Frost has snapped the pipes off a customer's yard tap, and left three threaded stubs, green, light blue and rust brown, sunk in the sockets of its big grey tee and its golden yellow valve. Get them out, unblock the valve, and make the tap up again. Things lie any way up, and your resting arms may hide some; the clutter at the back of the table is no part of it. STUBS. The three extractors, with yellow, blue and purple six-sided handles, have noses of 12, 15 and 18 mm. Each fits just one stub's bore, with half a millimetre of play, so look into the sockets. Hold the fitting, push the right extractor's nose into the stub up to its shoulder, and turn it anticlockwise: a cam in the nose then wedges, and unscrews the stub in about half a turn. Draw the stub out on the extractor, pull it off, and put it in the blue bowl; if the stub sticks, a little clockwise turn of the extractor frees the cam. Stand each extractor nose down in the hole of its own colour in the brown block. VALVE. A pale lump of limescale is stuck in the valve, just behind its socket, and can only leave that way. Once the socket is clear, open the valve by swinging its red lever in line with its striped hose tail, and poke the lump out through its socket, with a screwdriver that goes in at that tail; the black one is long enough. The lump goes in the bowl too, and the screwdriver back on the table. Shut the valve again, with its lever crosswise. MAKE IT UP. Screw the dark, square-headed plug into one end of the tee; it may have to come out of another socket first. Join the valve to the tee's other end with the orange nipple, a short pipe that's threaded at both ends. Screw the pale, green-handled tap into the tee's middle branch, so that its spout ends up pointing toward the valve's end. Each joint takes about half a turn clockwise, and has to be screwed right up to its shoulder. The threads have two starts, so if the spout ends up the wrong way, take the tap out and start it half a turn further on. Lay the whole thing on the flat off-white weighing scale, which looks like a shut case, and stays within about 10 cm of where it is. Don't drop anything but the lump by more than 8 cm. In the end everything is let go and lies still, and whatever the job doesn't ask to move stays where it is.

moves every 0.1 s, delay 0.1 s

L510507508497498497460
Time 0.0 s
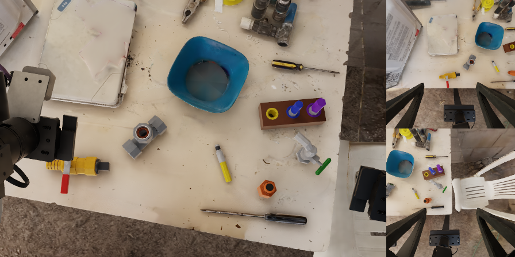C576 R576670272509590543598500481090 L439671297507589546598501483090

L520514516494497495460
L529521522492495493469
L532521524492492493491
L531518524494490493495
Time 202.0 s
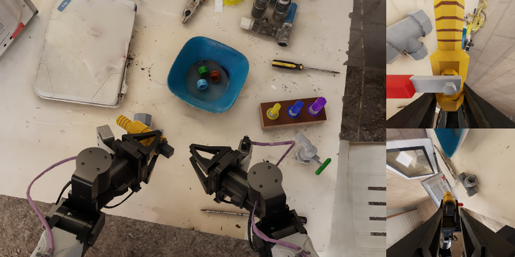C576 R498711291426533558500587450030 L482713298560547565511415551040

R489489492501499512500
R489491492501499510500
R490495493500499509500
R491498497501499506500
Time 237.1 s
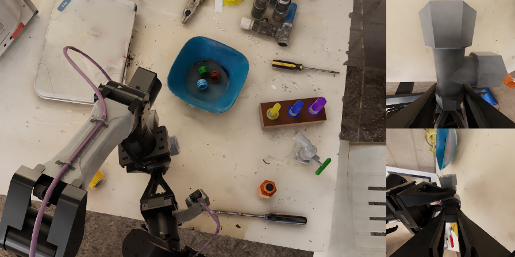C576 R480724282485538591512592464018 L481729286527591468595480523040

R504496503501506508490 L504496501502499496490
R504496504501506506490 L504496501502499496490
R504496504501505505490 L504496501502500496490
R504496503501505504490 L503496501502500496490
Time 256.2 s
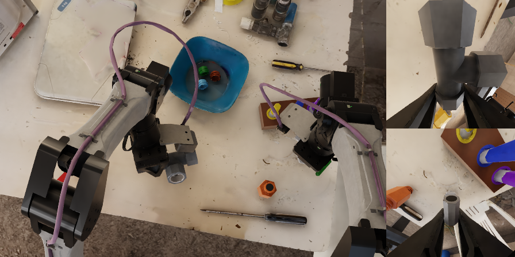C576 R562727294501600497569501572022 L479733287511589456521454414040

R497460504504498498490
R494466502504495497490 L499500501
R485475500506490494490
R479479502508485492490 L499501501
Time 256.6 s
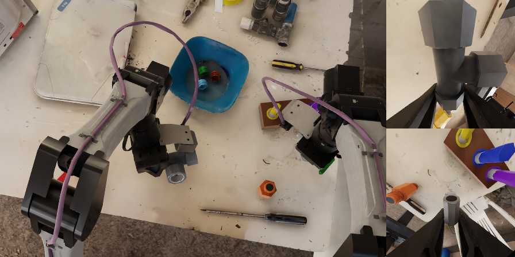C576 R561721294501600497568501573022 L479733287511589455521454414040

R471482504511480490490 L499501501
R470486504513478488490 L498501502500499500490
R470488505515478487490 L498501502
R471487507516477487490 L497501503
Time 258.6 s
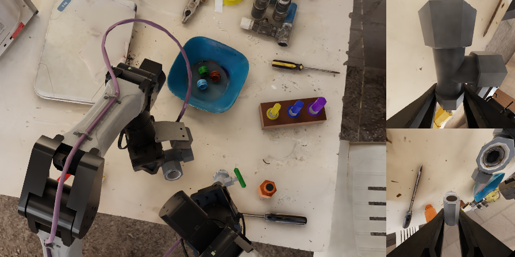C576 R512722273512579560455450574022 L477733288512589456524454414040

R471469487528483502490 L496507505
R472469487527485504490 L497506504
R479469496523492505490 L498506504
R481469498521494507490 L500505502500501501490
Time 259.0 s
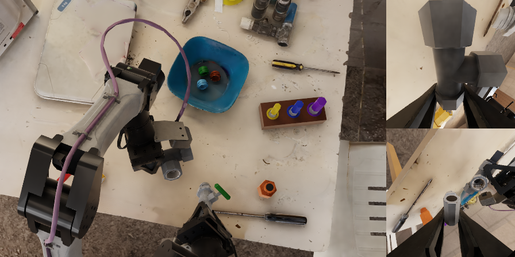C576 R505722264499568574437442552022 L477733289513589456524454414040

R482469499519495508490 L502503500
R483471496518495508490 L504503499500502501490
R483472496516496509490 L504502499
R486472500515498509490 L504501498500502500490
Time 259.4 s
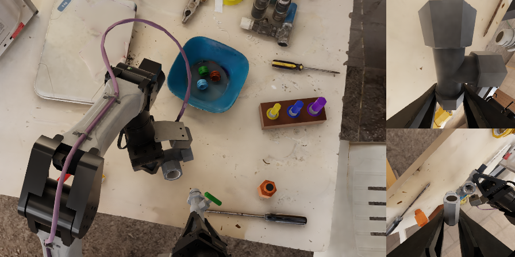C576 R501720259489559580432437538022 L477733288512589456523454414040

R486474502514499510490 L504501498
R486475504513500512490 L505500498500502500490
R485476504512500513490 L506499497
R487476506511501512490 L505499497
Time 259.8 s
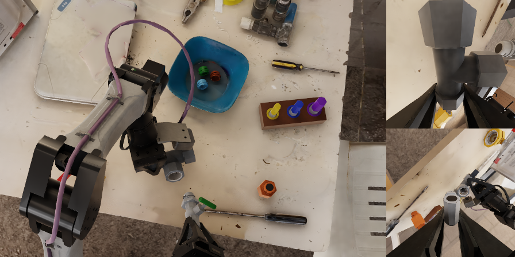C576 R499720258485556582431435532022 L478733288512589456522454414040

R487476509510503513490 L503499498
R488477512508505513490
R490478512508505512490
R492479511507505510490
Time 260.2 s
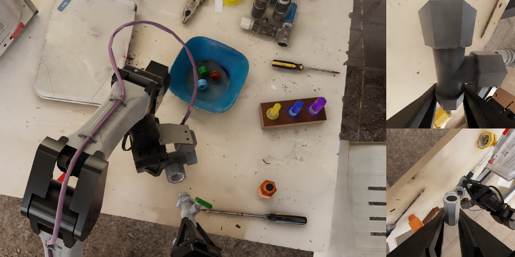C576 R497720258481553583434431529022 L479733287511589456521454414040

R493480509507504509490
R494480508507504508490
R494481508506504508490
R494481508506504508490
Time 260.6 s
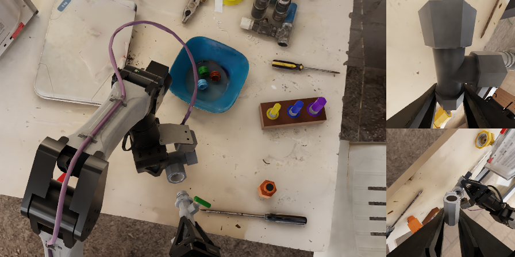C576 R497719258480552583435429529022 L479733287511589456521454414040

R495482507506504507490
R495485506505503506490
R496488504503502504490
R496491502502501503490
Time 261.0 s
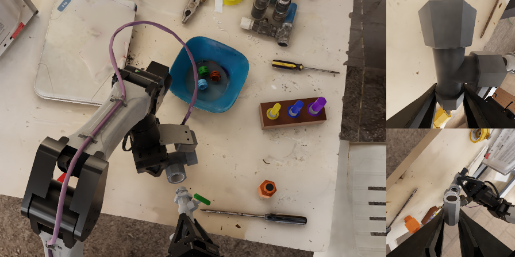C576 R496717260481547586439426527022 L479733287511589456521454414040

R496494501
R497496500
R498498500
hold
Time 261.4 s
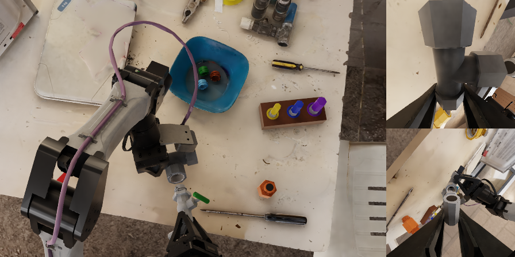C576 R496715261481546587440424527022 L479733287511589456521454414040

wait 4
R500501502499500502490
R500503504499501503490
R499504507499501505490
R498506508499501506490
R498509506498500505490
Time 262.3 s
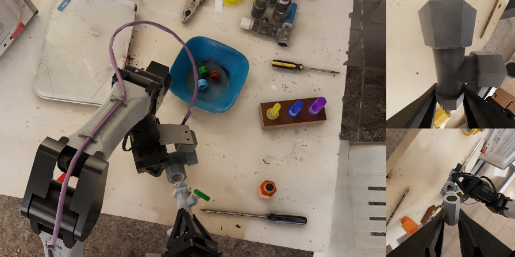C576 R496714263481544588444421527022 L479733287511589456521454414040

R498513504497499504490
R499516503497499503490
R500517503497499503490
R501518502497499502490
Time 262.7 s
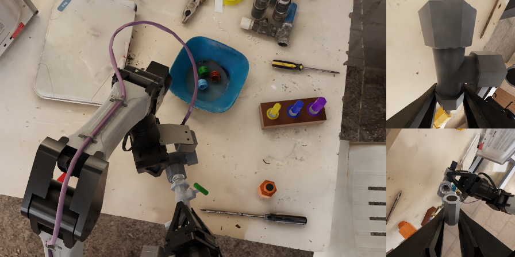C576 R495713265481542589450418528022 L479733287511589456521454414040

R501516501497498502490
R500514499497498501490
R501514497497498499490
R501514496497498498490
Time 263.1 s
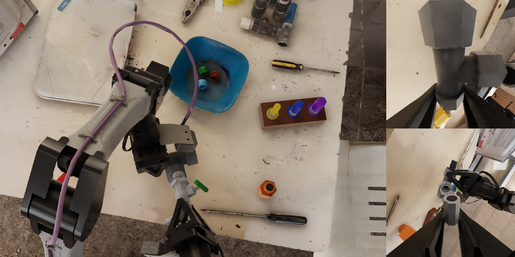C576 R495714267480541589453416529022 L479733287511589456521454414040

R501514496497498498490
R501514496497497498490
R502512496497498498490
R501508497498498499490
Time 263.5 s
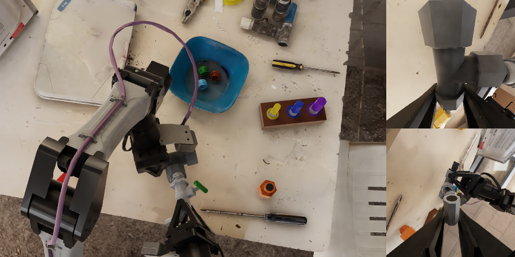C576 R495716266480543588452417529022 L479733287511589456521454414040

R500504499
R500502499
R501501500
hold
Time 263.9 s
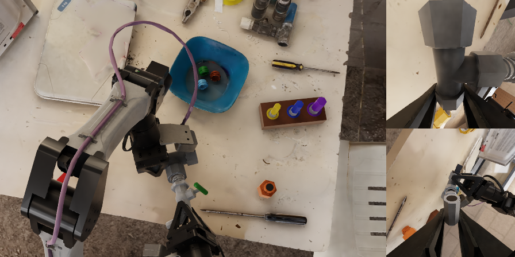C576 R495718266479544587452418530022 L479733287511589456522454414040

hold
R500500502
R500500502500501499490
R499500502
R499500502
R499499502
